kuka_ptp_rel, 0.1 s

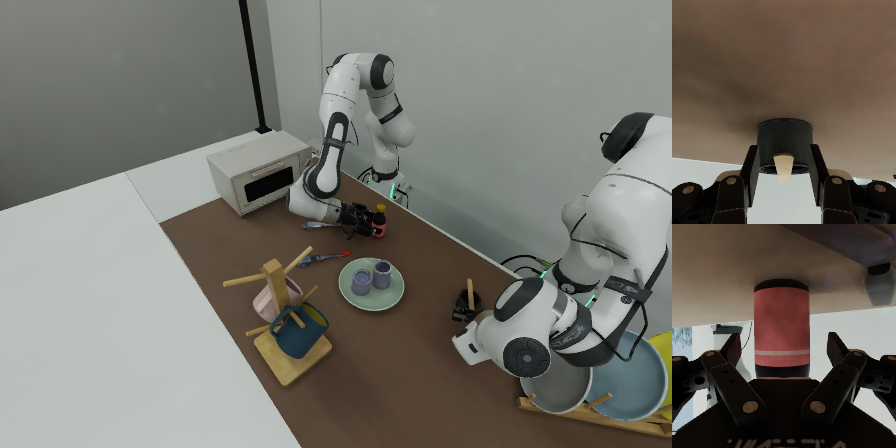R joints -5 23 18 -122 39 92 31, 327 -148 51, -74 54 -41, -59 -80 1, 81. L joints -6 15 -3 -119 -25 96 -27, 404 273 49, -59 -39 -70, 55 -83 0, 39. Camera 993 370 787, -49 -56 -66, -75 66 0

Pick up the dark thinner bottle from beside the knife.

R: PTP_REL {A1 -0.04, A2 -0.01, A3 -0.01, A4 -0.07, A5 -0.02, A6 0.03, A7 -0.03}
R: GRIP(81.5)
L: GRIP(39.9)
